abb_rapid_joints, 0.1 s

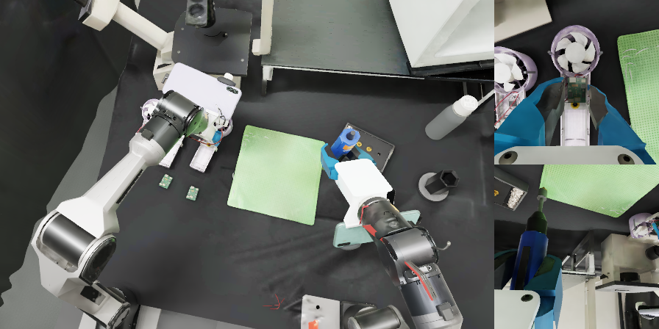R joints 23 56 -46 -6 39 -36, 343 -184 190, 70 20 -68, -28 96 -1, 31. L joints -23 106 -91 7 61 127, 423 97 48, 32 -11 -94, -32 -95 0, 18. Camera 58 -14 881, 33 2 -94, 7 -100 0
T_ROB_R: MoveAbsJ [22.8,56.3,-46.1,-6.2,39.4,-36.1], vmax, fine, tool0;
T_ROB_R: g_MoveTo 31.5;
T_ROB_L: MoveAbsJ [-23.4,105.7,-91.1,7.3,60.6,126.8], vmax, fine, tool0;
T_ROB_L: g_MoveTo 18.0;

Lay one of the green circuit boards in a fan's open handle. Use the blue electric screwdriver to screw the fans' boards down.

T_ROB_R: MoveAbsJ [29.6,55.8,-46.4,-7.3,41.3,-34.3], vmax, fine, tool0;
T_ROB_R: g_MoveTo 0.0;
T_ROB_L: g_MoveTo 0.0;
